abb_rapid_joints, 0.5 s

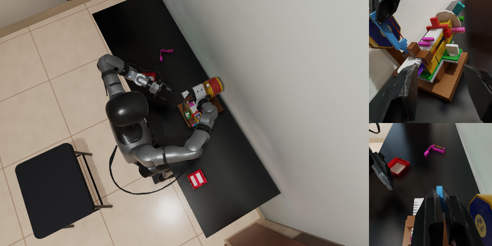R joints -99 -38 93 26 85 0 45, 329 84 202, -2 91 -42, 100 2 0, 6. L joints -5 102 -47 -25 -38 -41 3, 224 118 149, 58 -77 -25, -80 -50 -34, 49. Camera 87 -322 1257, 12 25 -96, 90 -44 0
T_ROB_R: MoveAbsJ [-98.5,-37.7,92.7,25.7,84.6,0.1,44.5], vmax, fine, tool0;
T_ROB_R: g_MoveTo 5.8;
T_ROB_L: MoveAbsJ [-4.7,102.4,-47.3,-24.6,-38.4,-40.7,3.4], vmax, fine, tool0;
T_ROB_L: g_MoveTo 49.4;

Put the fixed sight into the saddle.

T_ROB_R: MoveAbsJ [-97.4,-36.8,93.0,27.0,84.0,-1.0,45.1], vmax, fine, tool0;
T_ROB_R: g_MoveTo 0.0;
T_ROB_L: g_MoveTo 49.6;
